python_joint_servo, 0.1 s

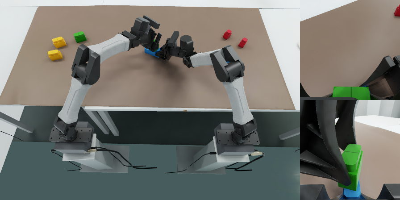R joints 29 142 89 38 -36 -7, 499 -21 23, 41 89 -19, 91 -42 -1, 28. L joints -37 139 119 -15 3 2, 512 13 76, 62 -53 -58, -65 -76 0, 60. Camera -222 18 860, 44 1 -90, 1 -100 0
right.servo_j([0.509, 2.471, 1.561, 0.672, -0.623, -0.126])
right.gripper.move(0.028)
left.servo_j([-0.642, 2.432, 2.081, -0.260, 0.051, 0.034])
left.gripper.move(0.060)

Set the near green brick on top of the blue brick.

right.gripper.move(0.000)
left.servo_j([-0.641, 2.434, 2.100, -0.281, 0.049, 0.032])
left.gripper.move(0.025)
